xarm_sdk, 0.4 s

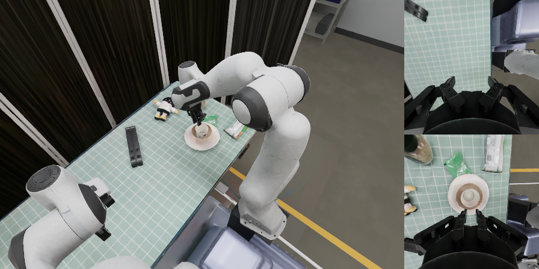R 462 -370 166, -14 0 -99, -99 1 14, 24. L 326 244 289, -3 3 -100, -100 2 3, 85. Camera -57 167 1049, 40 -45 -80, -75 -67 0
right.set_servo_cartesian([461.7, -369.6, 165.7, 171.8, -0.1, -90.8])
right.set_gripper_position(238)
left.set_servo_cartesian([325.8, 243.6, 289.1, 178.5, 1.5, -90.9])
left.set_gripper_position(849)

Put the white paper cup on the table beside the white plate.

right.set_servo_cartesian([481.9, -385.6, 146.4, 170.6, -0.1, -90.8])
right.set_gripper_position(241)
